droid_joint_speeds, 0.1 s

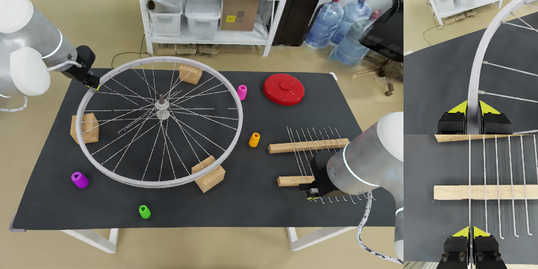R joints -63 -19 59 144 -84 29 61, 384 -338 59, 9 1 -100, 3 -100 -1, 4. L joints 3 -45 15 73 31 50 22, 797 388 84, 32 -13 -94, -39 -92 0, 14. Camera 150 15 722, 56 -4 -83, -1 -100 4

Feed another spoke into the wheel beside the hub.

[0.78, -0.33, 0.22, -0.17, 0.49, -0.63, 0.39, 1.00, 0.00, 0.00, 0.00, 0.00, 0.00, 0.00, 0.00, 1.00]
